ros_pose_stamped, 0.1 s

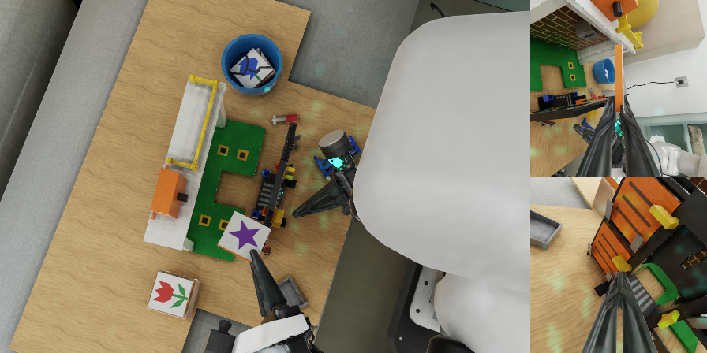R 188 8 85, 68 69 -26, 71 -51 48, 0. L 226 106 206, 64 -74 -21, -13 -37 92, 6. Camera 202 130 955, 6 -17 -98, -94 -34 0
right_pose: {position: {x: 0.1877, y: 0.0080, z: 0.0853}, orientation: {x: -0.626, y: -0.486, z: -0.604, w: 0.083}}
right_gripper: {position: 0.0000}
left_pose: {position: {x: 0.2263, y: 0.1057, z: 0.2057}, orientation: {x: 0.766, y: 0.140, z: 0.317, w: 0.542}}
left_gripper: {position: 0.0057}

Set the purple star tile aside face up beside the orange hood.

right_pose: {position: {x: 0.1879, y: 0.0081, z: 0.0854}, orientation: {x: -0.627, y: -0.486, z: -0.604, w: 0.083}}
left_pose: {position: {x: 0.2353, y: 0.1121, z: 0.2054}, orientation: {x: 0.749, y: 0.165, z: 0.318, w: 0.558}}
left_gripper: {position: 0.0000}
